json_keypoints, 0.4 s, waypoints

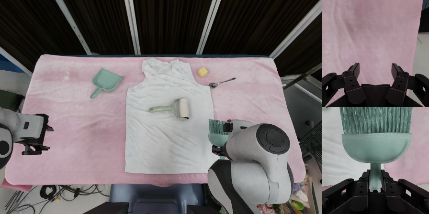R 326 -262 150, 1 -1 -100, -12 -99 1, 19. L 356 417 200, 0 -1 -100, -100 -6 0, 60. Camera 244 -20 851, 36 2 -93, 3 -100 0
{"right": {"points": [324.5, -260.3, 269.8, 327.9, -242.2, 149.6, 323.3, -281.3, 150.0]}, "left": {"points": [355.5, 417.8, 319.5, 316.0, 414.3, 199.5, 395.6, 418.9, 199.6]}}

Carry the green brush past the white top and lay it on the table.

{"right": {"points": [343.2, -180.8, 268.1, 344.7, -170.9, 148.1, 340.7, -190.8, 148.1]}, "left": {"points": [329.0, 466.7, 322.0, 289.3, 465.8, 201.9, 369.0, 468.4, 202.0]}}
